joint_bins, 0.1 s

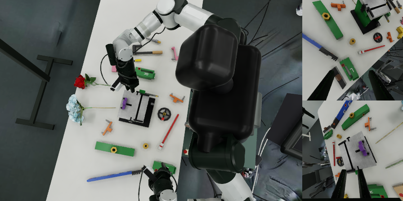R joints -79 -47 69 -77 -110 61 -118, 367 -35 221, -21 53 -82, 85 -31 -42, 24. L joints 27 32 31 -122 77 78 136, 135 351 181, 26 -43 -87, -52 -82 25, 80. Camera 198 234 1250, 5 -22 -97, -98 -22 0

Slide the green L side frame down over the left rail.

133 124 120 129 122 138 140 74 135 115 124 132 115 118 124 229
